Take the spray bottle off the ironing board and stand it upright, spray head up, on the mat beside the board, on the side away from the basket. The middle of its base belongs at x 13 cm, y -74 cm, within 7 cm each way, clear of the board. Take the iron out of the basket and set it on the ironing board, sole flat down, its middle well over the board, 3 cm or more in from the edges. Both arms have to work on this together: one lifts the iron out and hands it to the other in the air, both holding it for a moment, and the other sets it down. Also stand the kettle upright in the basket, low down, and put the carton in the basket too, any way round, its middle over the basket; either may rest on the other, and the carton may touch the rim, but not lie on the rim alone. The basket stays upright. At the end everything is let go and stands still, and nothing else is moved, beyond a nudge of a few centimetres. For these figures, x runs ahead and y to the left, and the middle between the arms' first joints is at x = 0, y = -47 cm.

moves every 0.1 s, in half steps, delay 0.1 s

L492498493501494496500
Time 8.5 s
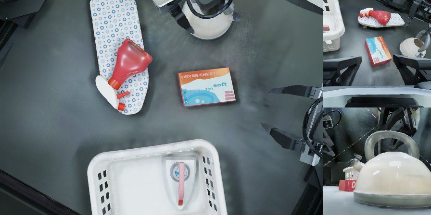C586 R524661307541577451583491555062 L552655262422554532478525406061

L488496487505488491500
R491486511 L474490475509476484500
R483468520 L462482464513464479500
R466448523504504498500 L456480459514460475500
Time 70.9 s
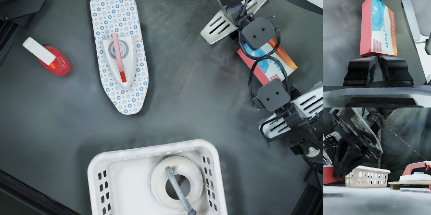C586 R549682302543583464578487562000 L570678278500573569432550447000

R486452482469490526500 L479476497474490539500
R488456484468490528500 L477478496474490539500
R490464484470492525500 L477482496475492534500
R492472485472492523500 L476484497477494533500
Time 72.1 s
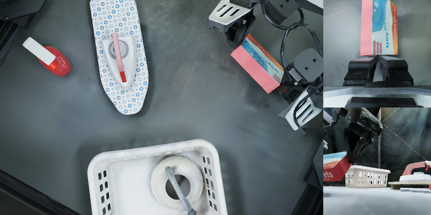C586 R542672297515577438567538564000 L565674276462585537429499430000

R502494504482494511500 L476480509490504523500
R503496505482492511500 L478480510490506523500
R500496506482492514500 L477480511489506522500
R500496506481492515500 L478482513487504524500
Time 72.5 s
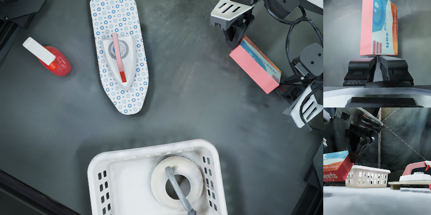C586 R540671296511573433563548562000 L564674275454584530430488429000

R500496506480492517500 L477482514485504527500
R499496507479490518500 L477480517483504528500
R498496509472490523500 L476480516476506530500
R495496509466490526500 L474480517473504534500
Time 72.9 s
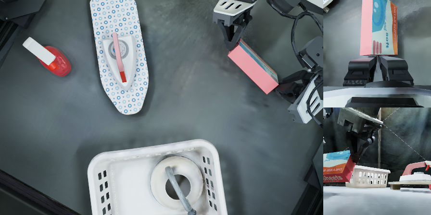C586 R539671295505567426555560558000 L562673274445581520434473430000

R495498509464490529500 L474480520470504537500
R496498510464488529500 L474480520469504539500
R498498509464488529500 L474482520468504536500
R498500511462488531500 L476482521468502536500
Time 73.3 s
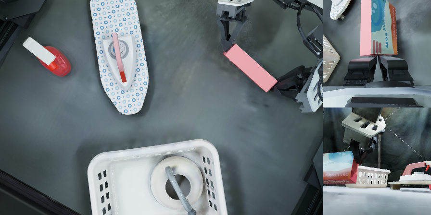C586 R536671294497553415541578547000 L560673274431573504442449437000

R502498513466490523500 L477484520474502533500
R504498514470490519500 L480484523479504530500
R508498515479490511500 L483488522490506521500
R511502515488492505500 L484490521498506511500
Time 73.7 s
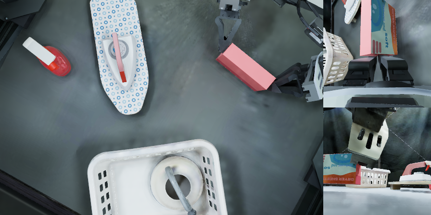C586 R534671294492538408528590534000 L559673274422562491452431446000

R512512513493492502500 L484498521502506507500
R512514513494492500500 L487504521503506508500
R511514515496494499500 L486502519503506508500
R514514515494494498500 L487502521503508505500
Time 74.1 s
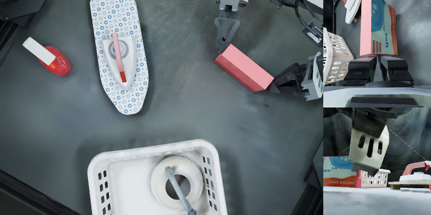C586 R534673293492536407525591533000 L558675274421560490453429447000

R514514515495492496500 L487502521503508505500
R514512515495492496500 L486502519502508507500
R515510513495492496500 L486502517502508507500
R515514513494492498500 L487502518502508507500
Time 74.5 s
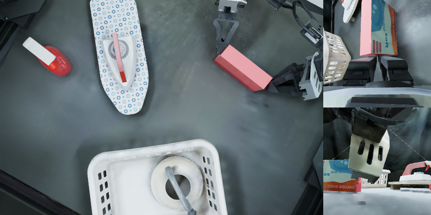C586 R534676294491536407525591533000 L558677275421560490453430446000

R515508513494492498500 L488498516502508507500
R514508512496492499500 L486492517502510507500
R512508511497494497500 L487490518500510506500
R512506511497494497500 L487490518500510506500
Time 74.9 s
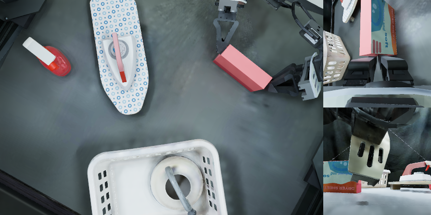C586 R534676294492535407525591532000 L558678275421560490454430446000

R512506511497494497500 L488490516502508504500
R512506511497492497500 L488490516502508504500
R512506511497492497500 L487490518503508505500
R514506512497492497500 L487490518503508505500
R512506511497494497500 L488490516502508504500
R512506511497494497500 L488490516502508504500
R512506511497492497500 L487490518503508505500
R512506511497492497500 L487490518503508505500
R513506509497494497500 L488490516502508504500
R504506517497494497500 L496490507503508505500
R493508526497492497500 L508490499503508505500
R485498532497494497500 L515478492502508504500
R477486541497494500500 L522466484500506506500
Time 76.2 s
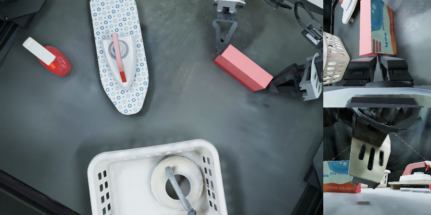C586 R533677294493535407525591532000 L559678275420560492453430447000

R466446548498496499514 L515452486501500496514
R457418555498494499508 L507438495502496489507
R447418560497494497520 L497454503507492480509
R437436562497494500514 L493472505510488477500
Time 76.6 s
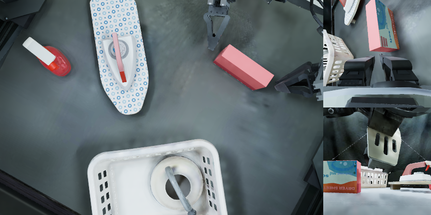C586 R527669296493535407526591532012 L563670275423564493448432448008

R427454559497494500509 L491484508511488475500
R426458557497494500519 L489486509511488475510
R424458556497494500518 L488488514511488475509
R427462553499494502511 L487488512511488475505
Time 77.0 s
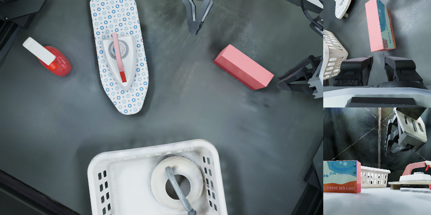C586 R516660301493535406527591532034 L564668276435576492441443442017

R450476544 L486488509508492485500
R456482541499496502509 L487486512510490479509
R457482540496496502508 L487486518510490474509
R466486536496494502505 L484488512508490478505
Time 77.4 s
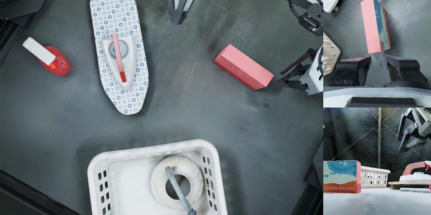C586 R507655304493535407527591532045 L564667278448585492436455438025

R479494533496494502500 L485488514508488475509
R489502528497494503500 L486488517509488468509
R492504525 L483488520510484461514
R492504525 L483488517510484464510
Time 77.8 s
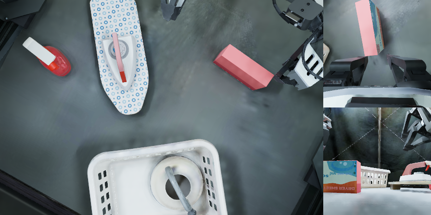C586 R505653306493535406527591532048 L563666282466594494432471433038

R493502523 L485490511507486477505
R496502520 L485490511507488480509
R496500510 L485490511506490478509
R499500504 L482490511505490476505
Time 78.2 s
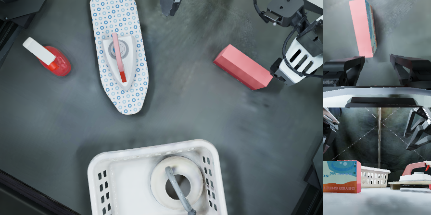C586 R504654308495534406525591532048 L563665285485599496433487427050

L483492504505492486500
L483492504503492487505
L483490504503492487505
L483492501502494491500
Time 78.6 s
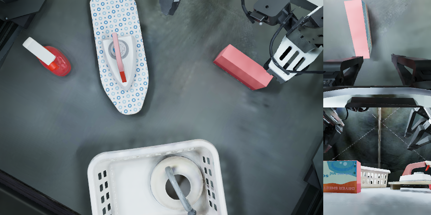C586 R504654308495534406525592532048 L563664287497600498434497425056

L484494497
L487496494
L484496494
L484496491
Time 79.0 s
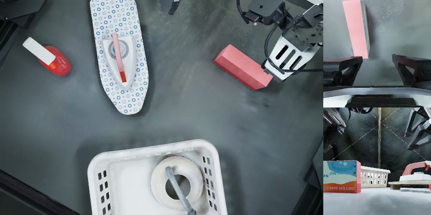C586 R504653308495534406525592532048 L563664287501600499435500424058

L487498494
L491498498
L494498500
hold
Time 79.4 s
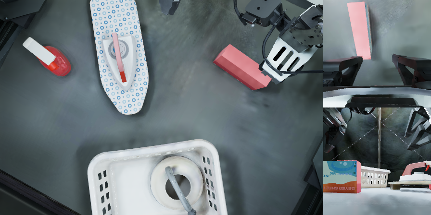C586 R504653308495534406525592532048 L562663287500600499436499423058

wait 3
L480506498500496500500
L460510500
L446526498500494500500
L443534498500494500500
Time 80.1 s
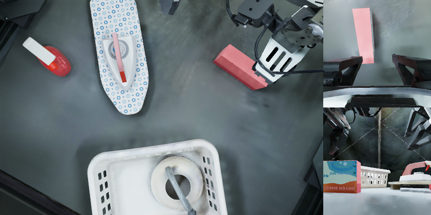C586 R504653308495534406525592532048 L557665287500600499437499422058

L450536499
L460532500500496500500
L477530501
L490528502
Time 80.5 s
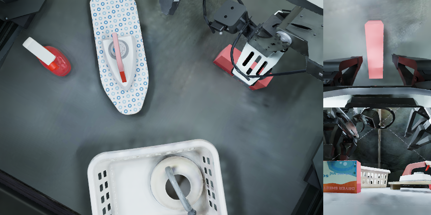C586 R504653308495534406525592532048 L549671286500600499440499420058

L499524502
L504522498
L507522495
L508522494
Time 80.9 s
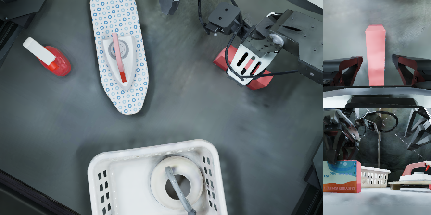C586 R504653308495534406525592532048 L547674287499600500440499420058

L508522494
L507522495
L508518494
L508512494
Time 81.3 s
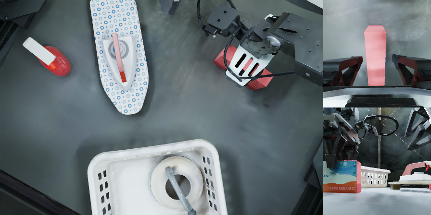C586 R504653308495534406525592532048 L547677287499600500440499420058

L508508494
L508506494498500499495
L508506494498500499495
L508504494498500499494
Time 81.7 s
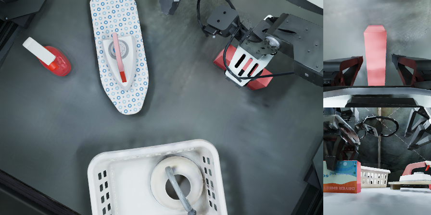C586 R504653308495534406525592532048 L547678287499600500440499420055

L507502495500500497494
L504500498498500499494
L503500500500500500494
L503500500500500500494
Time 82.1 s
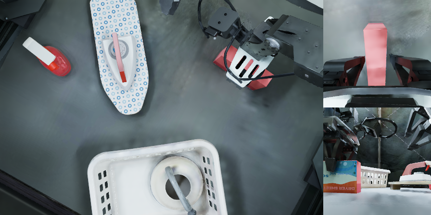C586 R504653308495534406525592532048 L548678287500600499440499420047

L502500501500500500494
L502498501500500500494
L502498501500500500494
L502498501500500500494
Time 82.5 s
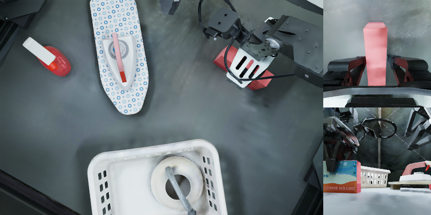C586 R504653308495534406525592532048 L548678286500600499440499420039

L499498502500500500494
L500498503500500500494
L499498502500500500494
L500498503502500501494
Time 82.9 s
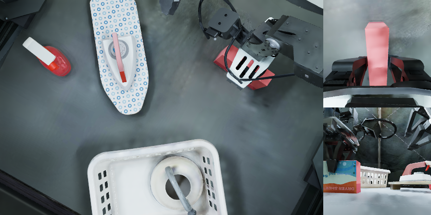C586 R504653308495534406525592532048 L549678286500600499440499420031

L499498502502500501494
L497498503502500501494
L499498502500500500495
L499498502500500500507
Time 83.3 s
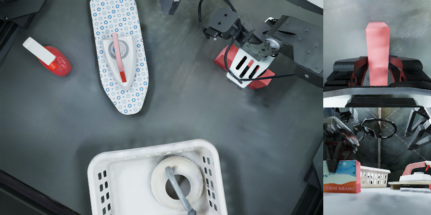C586 R504653308495534406525592532048 L548678286500600499440499420029

hold
hold
hold
hold
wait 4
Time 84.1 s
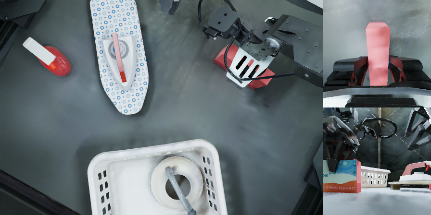C586 R504653308495534406525592532048 L548678286500600499440499420029

L500480497
L497460495
L479430476502510501500
L460412457502518501500
L445402438502522501500
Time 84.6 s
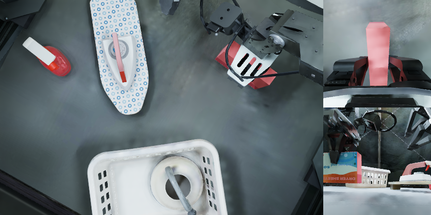C586 R504653308495534406525592532048 L547670285501600499436499423029

L439402430502522501500
L437404429500522500500
L439406428500522500500
L442424430502520501500
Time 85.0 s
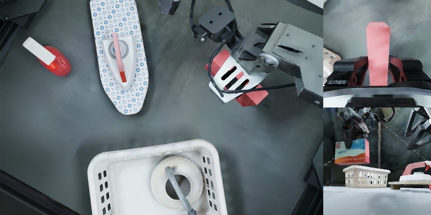C586 R504653308495534406525592532048 L537654274501600499425500434029

L445442433502516501500
L446454437500514500500
L465476458500508500500
L463490457498510499500
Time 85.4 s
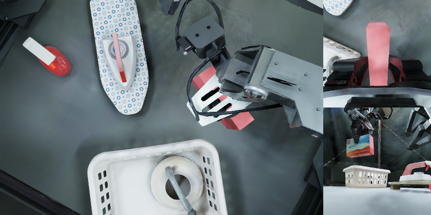C586 R504653308495534406525592532048 L527643263499600499418499443029

L454494449498516499500
L443494437500518497500
L460498452500510497500
L460504452498510499500
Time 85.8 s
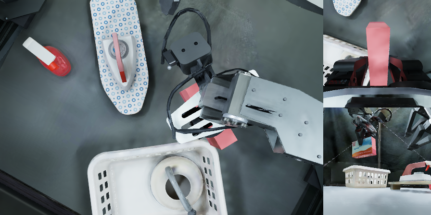C586 R504653308495534406525592532048 L520641255500600499413499451029

L454506449500514500500
L445508436501514498500
L460508449500508497500
L461506450500508497500
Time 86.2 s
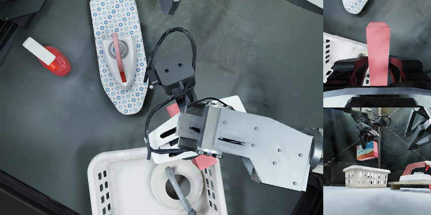C586 R504653308495534406525592532048 L512641247500600499409499459029

L454506449501514498500
L445506436500516500500
L461504450500508500500
L463506451501508498500
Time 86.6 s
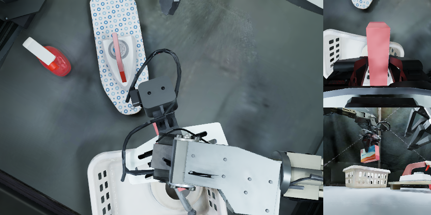C586 R504653308495534406525592532048 L505641238500600499406500467029

L455506448501514498500
L446506434501514498500
L463504449501508498500
L464504453500508500500
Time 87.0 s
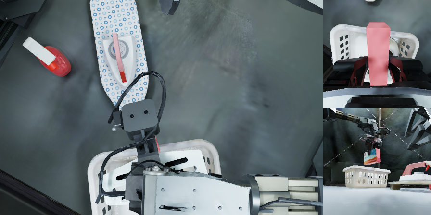C586 R504653308495534406525592532048 L497642230500600499403500474029

L463504460500510500500
L463504454500510500500
L469504457501508498500
L473502461501506498500
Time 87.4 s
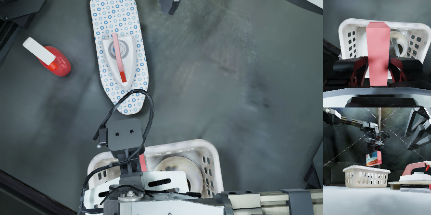C586 R504653308495534406525592532048 L490642223500600499402500481029

L484502476
L487502481500504500500
L488502484
L487502481502504501500
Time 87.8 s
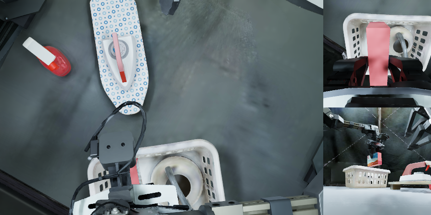C586 R504653308495534406525592532048 L487642220500600499401500484029

L490502478
L490500478501504498500
L490502481
L492500485
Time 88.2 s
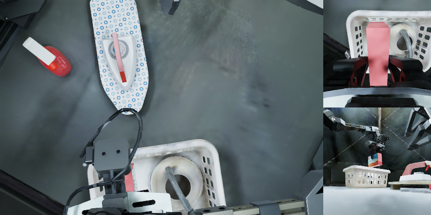C586 R504653308495534406525592532048 L485642217501600499401500486029

L495500488
L499500492
L501500493
L501502493
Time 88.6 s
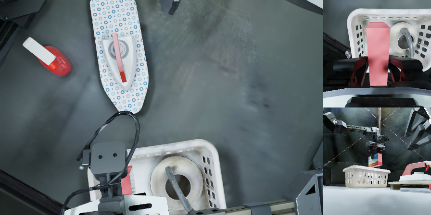C586 R504653308495534406525592532048 L484642216501600499401501486029

L501502493
L501500493
L501502496
hold
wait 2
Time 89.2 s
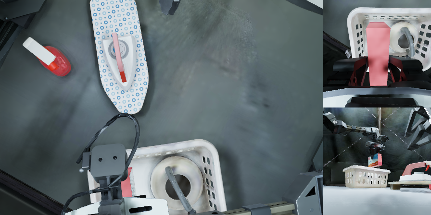C586 R504653308495534406525592532048 L484642215501600499401501486029

L501524498
L501548498
L500562500
L501562498
L501564498
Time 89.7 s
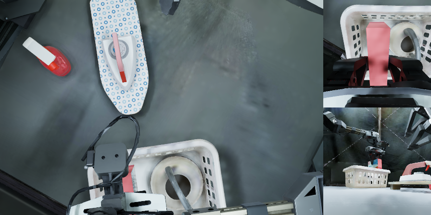C586 R504653308495534406525592532048 L484654215503600500401503487029

L501542498
L501540498
L500540500
L498540499
